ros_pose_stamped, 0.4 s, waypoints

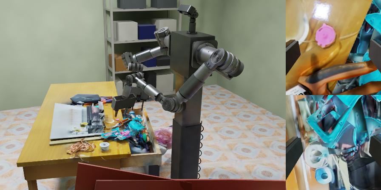R 305 -204 23, 17 18 -97, 95 -28 11, 61. L 463 -92 47, 12 -37 -92, -98 -22 -4, 62. Camera 935 1682 855, -32 -88 -34, -94 34 0
right_pose: {position: {x: 0.3050, y: -0.2040, z: 0.0234}, orientation: {x: -0.791, y: -0.598, z: -0.123, w: 0.023}}
right_gripper: {position: 0.0606}
left_pose: {position: {x: 0.4628, y: -0.0922, z: 0.0465}, orientation: {x: 0.763, y: -0.617, z: 0.163, w: 0.108}}
left_gripper: {position: 0.0624}

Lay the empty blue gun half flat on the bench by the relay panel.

right_pose: {position: {x: 0.3052, y: -0.2038, z: 0.0235}, orientation: {x: -0.791, y: -0.599, z: -0.123, w: 0.023}}
left_pose: {position: {x: 0.4327, y: -0.0863, z: 0.0529}, orientation: {x: 0.691, y: -0.685, z: 0.188, w: 0.136}}
left_gripper: {position: 0.0621}
